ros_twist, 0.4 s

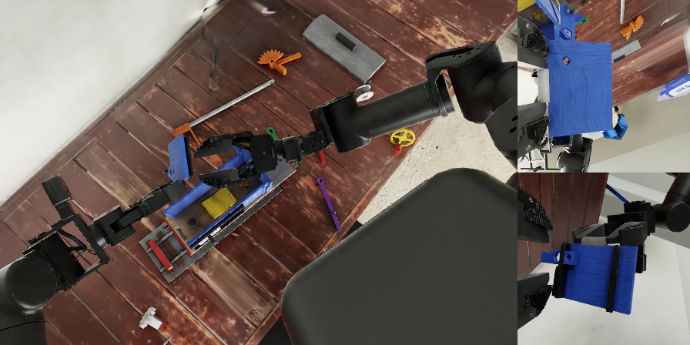R 411 -27 256, 59 81 2, 75 -55 36, 36. L 402 37 301, -18 -95 -24, -44 -14 89, 40. Camera 180 48 953, 18 -20 -96, -75 -66 0

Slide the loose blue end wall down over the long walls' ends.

right_twist: {linear: {x: 0.003, y: 0.010, z: 0.004}, angular: {x: 0.12, y: -0.03, z: -0.04}}
right_gripper: {position: 0.036}
left_twist: {linear: {x: -0.013, y: 0.015, z: 0.030}, angular: {x: -0.31, y: 0.13, z: -0.08}}
left_gripper: {position: 0.000}
